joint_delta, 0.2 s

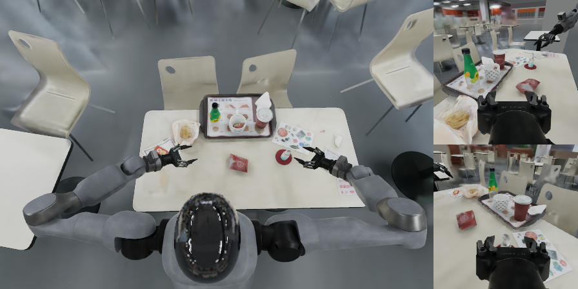R joints -99 -13 9 86 77 32 -40, 407 -427 155, 55 64 -53, 76 -65 1, 72. L joints 36 -10 39 -116 -54 -2 18, 392 97 173, 39 -81 -44, -90 -43 0, 71. Camera -18 -14 1363, 36 0 -93, 1 -100 1

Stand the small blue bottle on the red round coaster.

R559453421527531511498501 L500500500500500500500501
